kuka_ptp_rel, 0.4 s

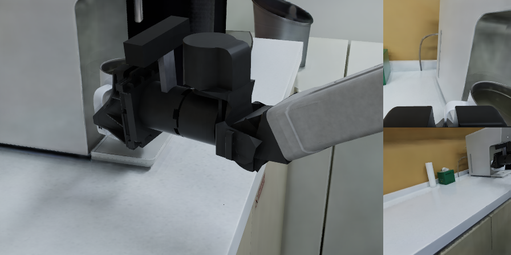R joints -22 137 104 31 -5 -6, 646 -254 103, 96 -29 -3, -29 -95 9, 2. Camera 342 378 435, 25 -86 -44, -96 -28 0

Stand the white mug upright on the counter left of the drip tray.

PTP_REL {A1 5.59, A2 -5.50, A3 -11.58, A4 6.18, A5 5.52, A6 0.15}
GRIP(0.0)
